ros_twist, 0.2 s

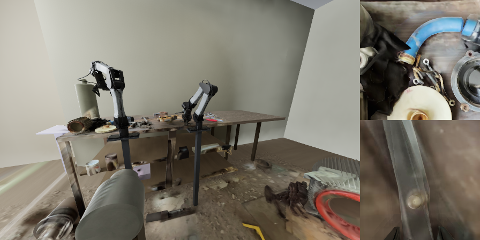R 233 -264 387, 54 0 -84, -3 -100 -2, 25. L 279 483 679, 49 1 -87, 0 -100 -1, 98. Camera -824 115 676, 93 -28 -23, -28 -96 0

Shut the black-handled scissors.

right_twist: {linear: {x: -0.003, y: 0.002, z: 0.003}, angular: {x: 0.00, y: 0.00, z: 0.00}}
right_gripper: {position: 0.058}
left_twist: {linear: {x: 0.000, y: 0.000, z: 0.000}, angular: {x: 0.00, y: 0.00, z: 0.00}}
left_gripper: {position: 0.098}
